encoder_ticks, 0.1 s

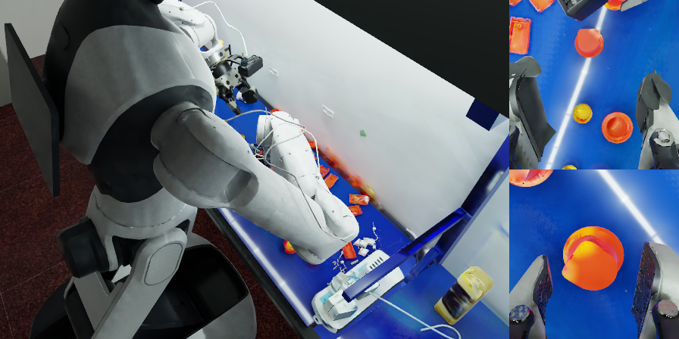R joints -40 -60 11 -103 -43 23 67, 337 -12 25, 22 26 -94, 76 -65 0, 55. L joints 30 -16 -11 -126 29 -17 -30, 322 129 180, 23 -65 -73, -94 -33 0, 57. Camera -170 -635 941, 37 54 -75, 82 -57 0
1596,1361,2169,880,1563,2304,2806,55,2388,1865,1920,617,2375,1859,1711,57

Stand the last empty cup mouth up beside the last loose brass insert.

1593,1359,2166,884,1560,2301,2802,14,2410,1880,1923,608,2398,1857,1795,58
